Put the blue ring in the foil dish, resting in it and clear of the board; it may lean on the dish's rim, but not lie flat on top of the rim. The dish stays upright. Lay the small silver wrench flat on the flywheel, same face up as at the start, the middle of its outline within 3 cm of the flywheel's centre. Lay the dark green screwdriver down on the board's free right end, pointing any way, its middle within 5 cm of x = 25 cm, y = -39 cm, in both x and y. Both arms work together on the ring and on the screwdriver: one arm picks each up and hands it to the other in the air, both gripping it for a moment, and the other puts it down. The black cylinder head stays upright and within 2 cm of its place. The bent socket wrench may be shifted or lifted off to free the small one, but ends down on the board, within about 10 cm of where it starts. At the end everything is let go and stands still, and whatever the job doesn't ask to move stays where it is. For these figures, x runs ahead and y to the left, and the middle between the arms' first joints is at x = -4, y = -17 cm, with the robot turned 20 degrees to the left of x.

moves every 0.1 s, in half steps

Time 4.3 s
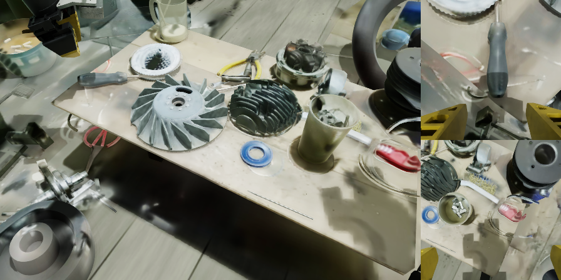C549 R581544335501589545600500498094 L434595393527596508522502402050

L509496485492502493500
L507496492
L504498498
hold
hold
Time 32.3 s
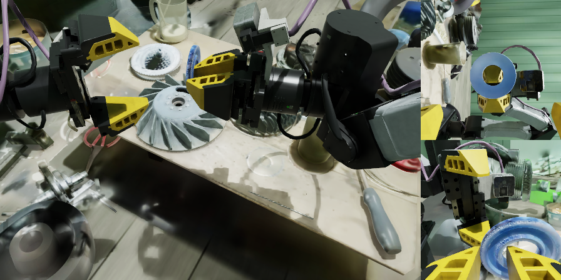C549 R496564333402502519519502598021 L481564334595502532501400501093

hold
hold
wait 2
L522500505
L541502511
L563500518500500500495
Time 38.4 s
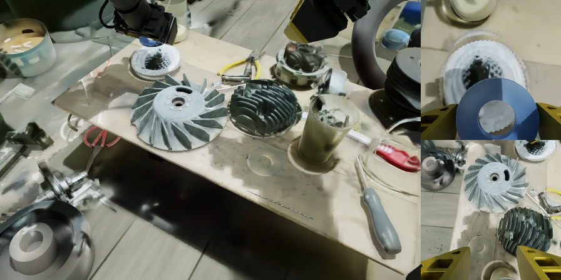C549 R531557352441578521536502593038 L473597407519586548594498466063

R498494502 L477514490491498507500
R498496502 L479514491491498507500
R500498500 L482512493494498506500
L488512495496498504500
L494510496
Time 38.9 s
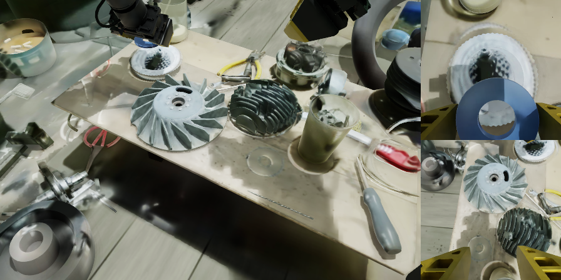C549 R530556352441578522536501593038 L470598406516587546594501467063

L498510496
L500508498
L500508498
L500508498
L500504498
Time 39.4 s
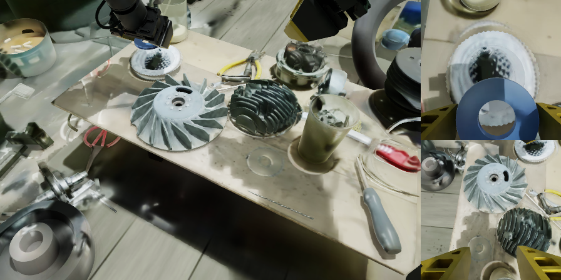C549 R530556352441578522536501593038 L470599406515588546594501467063

hold
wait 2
L503518514
L506534530
L511546545
L511546551
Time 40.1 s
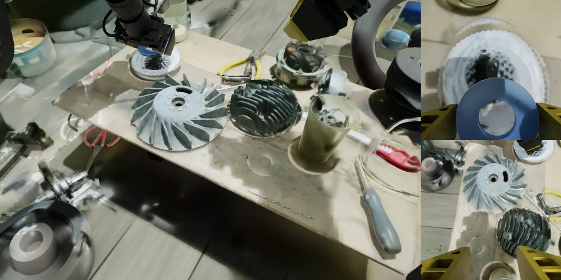C549 R531556352441578522536501593038 L471607410514589544595501468063

L507534539
L506522526
L507512519506500496500
L509510519508500495500
L507506517506500496500
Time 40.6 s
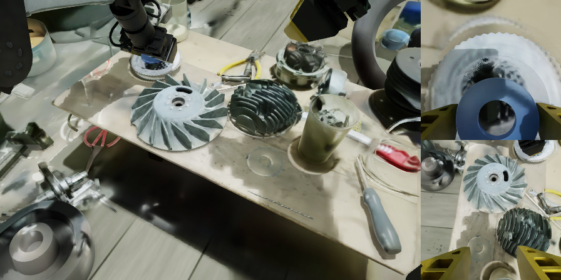C549 R531556352441578522536501593038 L471613413514589544595501468063

L505506510
L505500508
L505496510
L505494510
L505494510
L505494508
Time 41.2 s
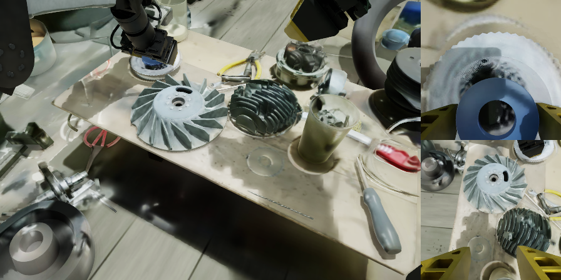C549 R531556352441578522536501593038 L471614413514589544595501468063

L503494508
L504494506
L504494504
L502494502
L502494502
L500494500
L500494500
L500496500
L500496500
hold
L500496500
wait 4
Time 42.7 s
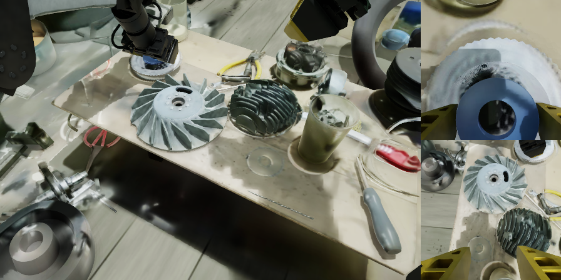C549 R530556352441577522536501593038 L471614414514588545595501468063

L500496500502500500514
L500496500500500500508
hold
L498502496
L498500496
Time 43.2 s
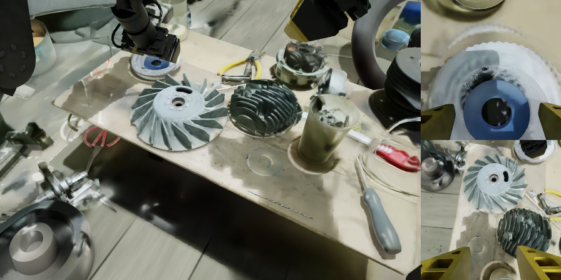C549 R530556352441577522536501593038 L472614415515588546595501468071

L498500496
L498500496
R497510516498512500500 L500482500502500498500
R496522532496526500500 L500462502506500496500
R494540558494546498500 L502444504510500495500
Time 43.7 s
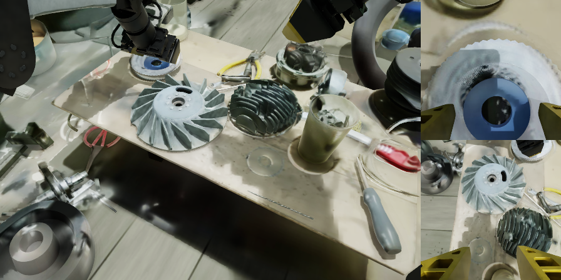C549 R530558354441577524542504591038 L471614414515588546595501468071

R494550582496564494500 L502426506512500495500
R493556602497576492500 L489408491514498495500
R496562616497586492500 L476398476512496495500
R499572628497594492500 L452398443508494497500
R503580629495598492500 L435398425506490496500
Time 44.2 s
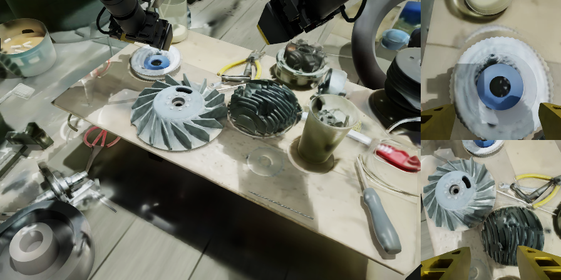C549 R527569368458582540575506566038 L467600408515587548595501469071

R505580627497598490496 L422404410504488498500
R507572627499600490500 L422408408504486498500
R505562631503600490500 L422414406504486498500
R505558631507600490500 L420422402500486500500
R508572617507594490500 L419430400498486502500
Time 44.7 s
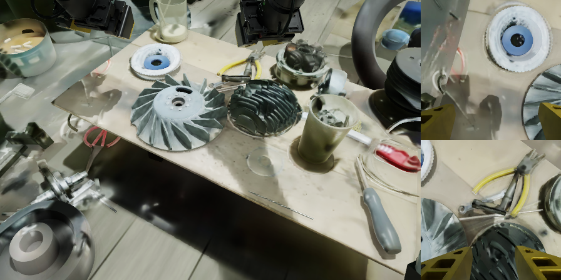C549 R525586389487587548598504518036 L451582389512586550597500476071

R511590603505588490500 L419436400494486502500
R516594565503564490500 L430454409494488504500
R518590535505542490500 L443466420492490503500
R517556515505526490500 L466490446492494503500
R511526517509516493500 L480506467492496503500
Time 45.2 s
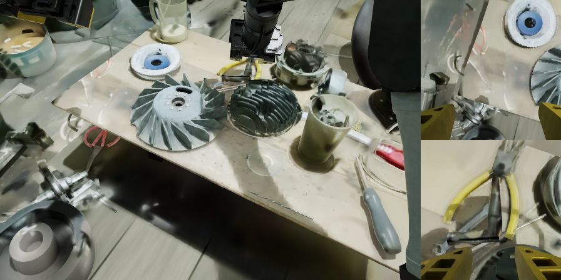C549 R526601397503588547599502489036 L440571376509586550598500482071

R505512520511512493500 L491516481494498504500
R505512518509508493500 L493516485494498502500
R505514514507508490500 L493512489
R505516510505506490500 L495510490
R505518508503506492500 L495508492
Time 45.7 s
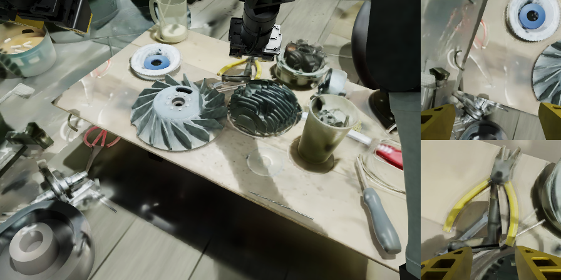C549 R526602398506587550599501486036 L439573374508588547598500482071

R504514506502504494500 L496504494
R504506504
R502498504 L498494500
R500496502 L500492502
L500496502
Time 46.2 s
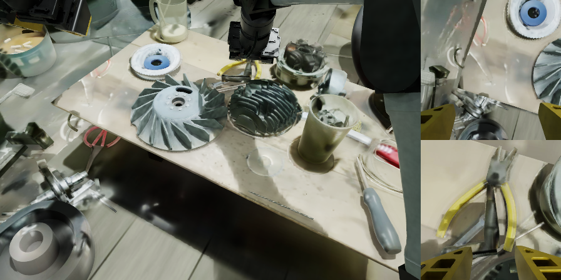C549 R527603399509586551599499484036 L439573374508588547599500483071

hold
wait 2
R499508514502498502495
R500518530506498504495
R501530538508498505493
R501538540508498505500
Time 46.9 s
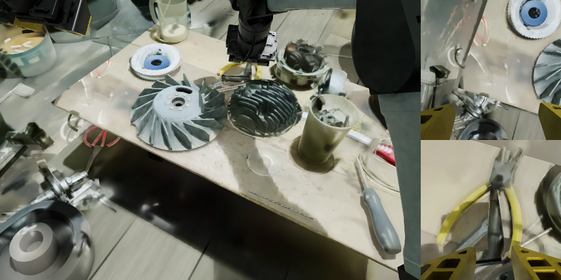C549 R526607401509585552599500484028 L439573374508588547599500483071

R502524532506498504500
R504520524504498502500
R503518516500496502500
R503520512
R503516510
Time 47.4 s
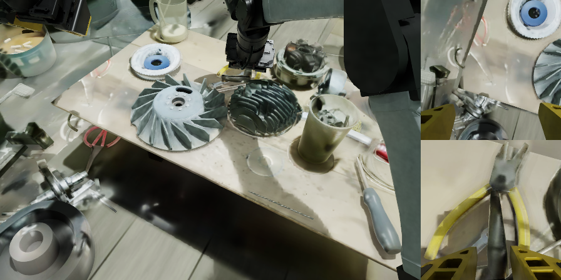C549 R527612403509585553599500484027 L439573374508588547599500483071

R503514508498496500500
R504516506
R506520504496496500500
R506522504
R506522504496498500500
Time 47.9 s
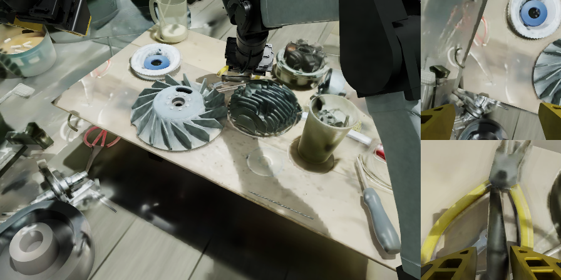C549 R527615403509585552599499484027 L439573374508588547599500483071

R506516504
R506512504
R506510504
R506510502
R506510502
R506510504
R506510502
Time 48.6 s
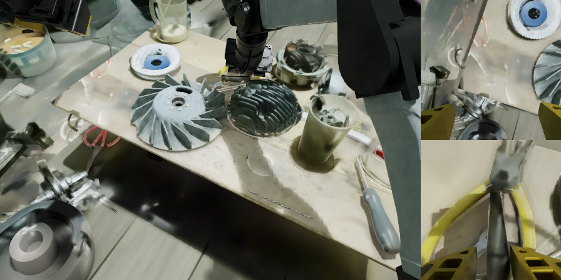C549 R527615404509585552599499484027 L439573374508588547599500483071

R506508500
R504508496
R504508496
R504508496
R504508496
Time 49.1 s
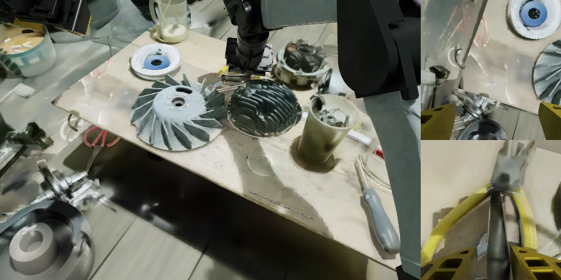C549 R527615405508585552599500485027 L439573374508588547599500483071

R504508494
R504506494
R504506494
R504506494
R504506494
R504506494496500500495
R504506494496500500495
R502506494496500500491
R498506494496500500491
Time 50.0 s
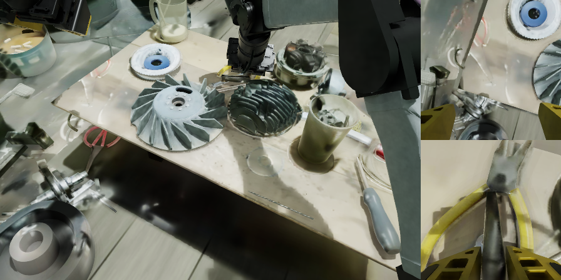C549 R527616405508585551599500485020 L439573374508588547599500483071

R496506496498498500491
R496506496498498500495
R496504496498498500495
R494488496500498500495
R490472497504498502506
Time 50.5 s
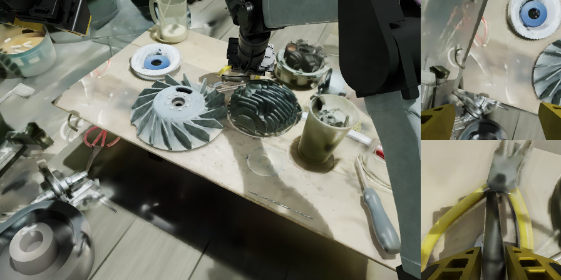C549 R527616405508585551599500485019 L439573374508588547599500483071

R486454499508498503500
R482438501512500505500
R480422503514500505500
R480404505518500507500
R471388508520500507500
R463372512523500510500
R438378524523498510500
R417380538527496512500
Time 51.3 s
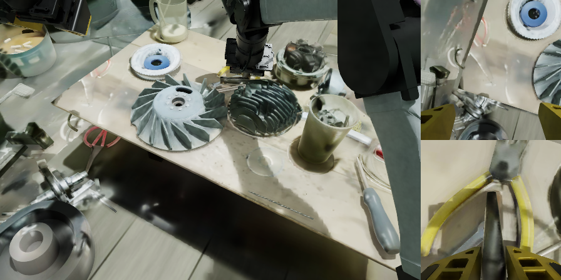C549 R525613402509588548599498486019 L439573374508588547599500483071

R425384547531498512500
R445404544529500512500
R455432537523502510500
R451442541520504507500
R441436548523502510500
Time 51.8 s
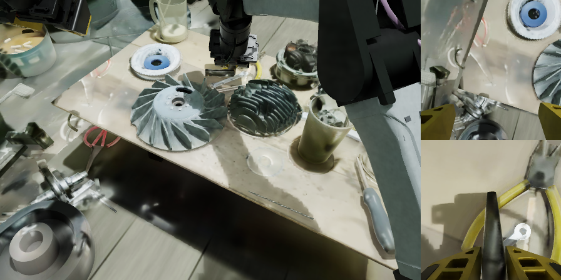C549 R517611405506588548599499489019 L439573374508588547599500483071

R443426546525502510500
R445420538525502510500
R451416541527502510500
R457418541527504510500
R461420541527504510500
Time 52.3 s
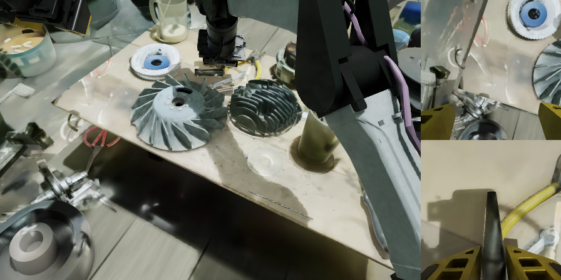C549 R511613406506588547600499491019 L439573374508588547599500483071

R461422539527504510500
R461422539527504510500
R459420539527504510500
R465418538527504510500
R471416536527504510500
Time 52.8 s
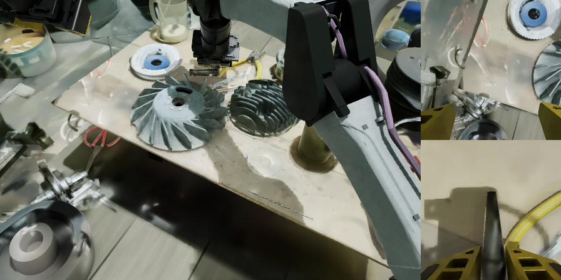C549 R508614407505589546600499491019 L439573374508588547599500483071

R476416532528504508500
R476414534529504510500
R475414536529504510500
R475414536529504510500
R475416536529504510500
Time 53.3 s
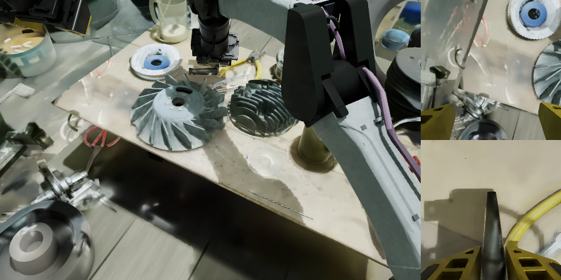C549 R507612408506588548600499490020 L439573374508588547599500483071

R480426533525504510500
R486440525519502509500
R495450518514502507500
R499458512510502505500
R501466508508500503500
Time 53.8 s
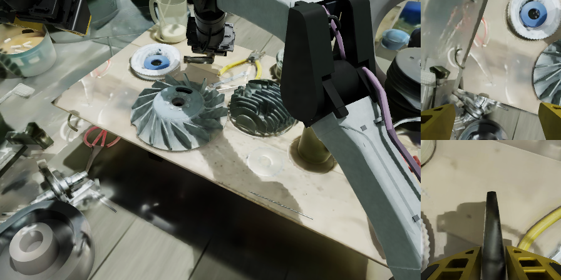C549 R505606411504583555599502489020 L439573374508588547599500483071

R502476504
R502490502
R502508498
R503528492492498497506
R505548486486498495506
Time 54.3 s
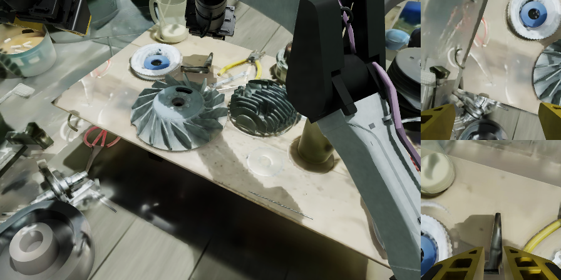C549 R504597414501579562599507489014 L439573374508588547599500483071

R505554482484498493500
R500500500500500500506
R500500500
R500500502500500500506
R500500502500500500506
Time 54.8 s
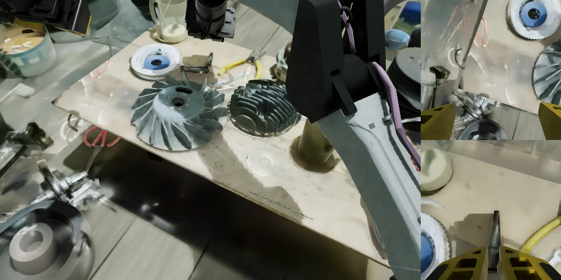C549 R504598413502579561599506489008 L439573374508588547599500483071

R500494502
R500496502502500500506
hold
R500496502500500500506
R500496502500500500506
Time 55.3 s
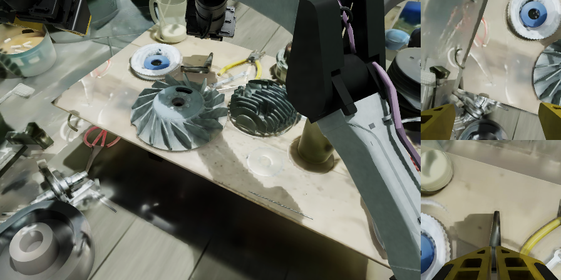C549 R504597413501579561599507489002 L439573374508588547599500483071

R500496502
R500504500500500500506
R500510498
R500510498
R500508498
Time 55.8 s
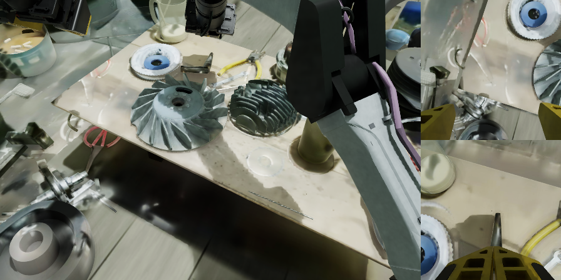C549 R504596414501579562599507489000 L439573374508588547599500483071

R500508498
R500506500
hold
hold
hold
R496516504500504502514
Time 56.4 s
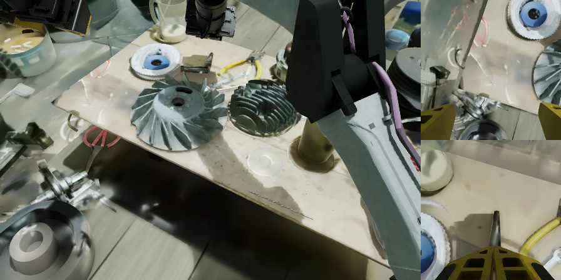C549 R504597413502579561599506489002 L439573374508588547599500483071

R494536506500508504514
R493554508498512506521
R493574508496516506513
R496590502492514503511
R496586498492510501505
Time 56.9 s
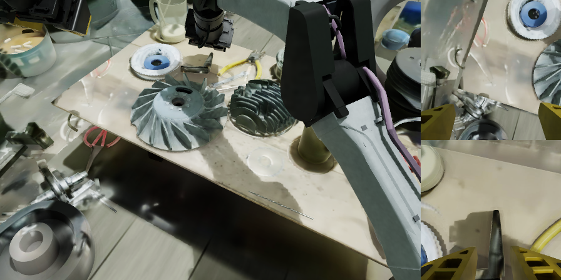C549 R504605414503580560598509483028 L439573374508588547599500483071

R496554498494506500500
R496546498496504500500
R496546496494504498500
R496550494494502498500
R498544494494502498500
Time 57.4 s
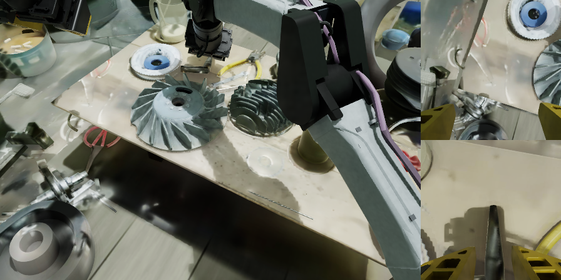C549 R504610414504581558598508481030 L439573374508588547599500483071

R498542494494502498500
R499542492492502497500
R499548492492502495500
R501550490492502495500
R501544490492502495500
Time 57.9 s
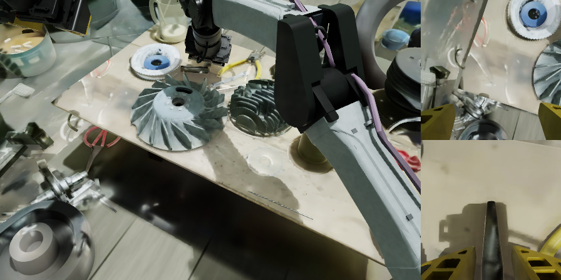C549 R504614414505582557598507481030 L439573374508588547599500483071

R501536490492502495500
R499534490494502498500
R499530490494500498500
R499526490494500498500
R499522490494500498500
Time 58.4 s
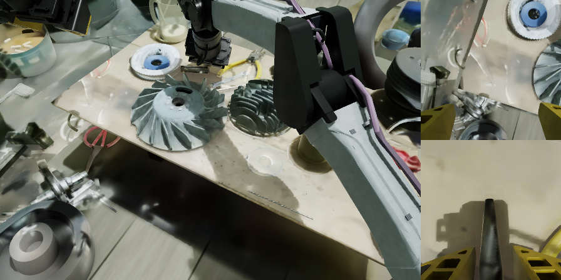C549 R504616414506582556598507480030 L439573374508588547599500483071

R499522492
R499520492
R501518492
R500512494
R502508496
R502508496
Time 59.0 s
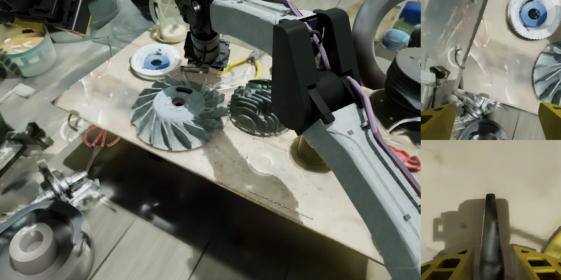C549 R504617413506583556598506481030 L439573374508588547599500483071

R502508496
R502508496
R502508496
R502508496
R502508496
R502508496
R502508496
R502506496
R502506496498500498495
R502506496498500498495
R502506498498500500490
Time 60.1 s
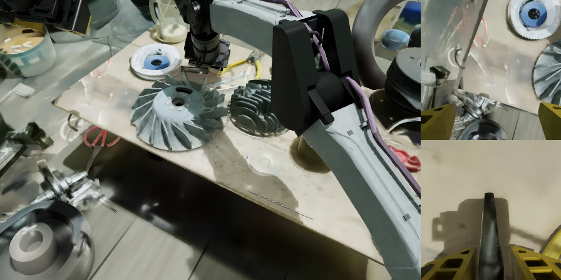C549 R504618413506583555598506480024 L439573374508588547599500483071

R502506498498500500490
R500504498498500500490
R502504498498500498491
R502504498498500498495
R502504498498500498495
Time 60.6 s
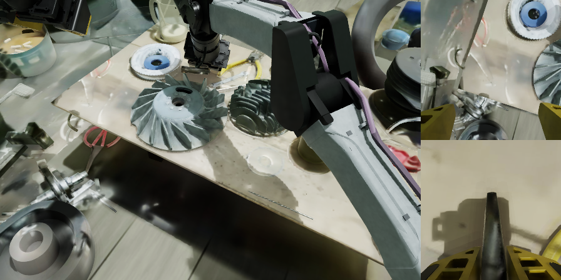C549 R504618413506583555598506480020 L439573374508588547599500483071

R500490500502500500495
R500474504504500502505
R502460506506500502500
R501446508510500505500
R513446513510502505500
R523444518510504505500
R523456518506504502500
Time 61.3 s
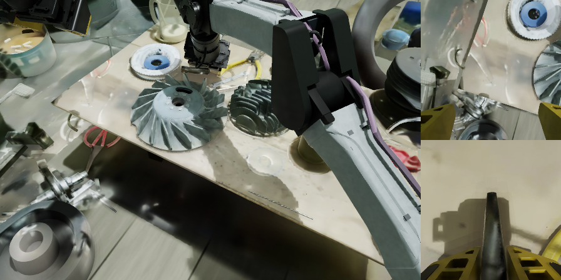C549 R504618413506583555598506480020 L439573374508588547599500483071

R527464516504504502500
R525464516506504502500
R519472519508504503500
R517480517506504502500
R517484517506504502500
R517490515
R517496515504504500500
R519502513
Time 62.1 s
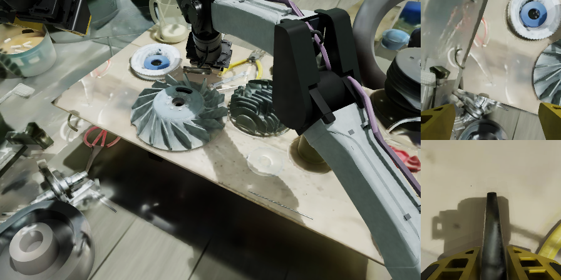C549 R505618413507584554598506479020 L439573374508588547599500483071

R519502513
R519502511
R519502511
R519502511
R519502511
R519502511
